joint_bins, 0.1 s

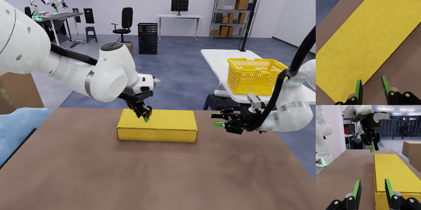R joints 8 19 -20 -130 83 81 -151, 486 -231 144, 1 100 0, 100 -1 7, 50. L joints -15 1 -19 -131 -3 151 11, 501 75 139, 26 -21 -94, -64 -77 0, 43. Camera -113 2 595, 84 1 -54, 2 -100 1

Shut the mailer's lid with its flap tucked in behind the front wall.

128 128 128 128 128 128 128 145 128 119 130 122 121 125 135 146
